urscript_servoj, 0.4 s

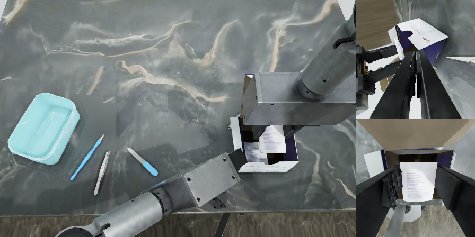R joints 162 -91 -74 -68 -3 120 13, 477 -209 91, 7 0 -100, -1 -100 0, 45. L joints 22 88 -8 -72 14 33 23, 424 -141 79, 49 -76 -43, 0 50 -87, 2. Camera 280 -37 554, 43 0 -90, -1 -100 0
servoj([2.8243, -1.5843, -1.2972, -1.1927, -0.0587, 2.0946, 0.2332]) # right
rq_move(97) # right
servoj([0.3900, 1.5326, -0.1359, -1.2554, 0.2438, 0.5793, 0.4052]) # left
rq_move(249) # left

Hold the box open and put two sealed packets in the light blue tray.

servoj([2.8391, -1.5784, -1.3033, -1.2418, -0.0610, 2.1346, 0.2312]) # right
rq_move(121) # right
rq_move(255) # left
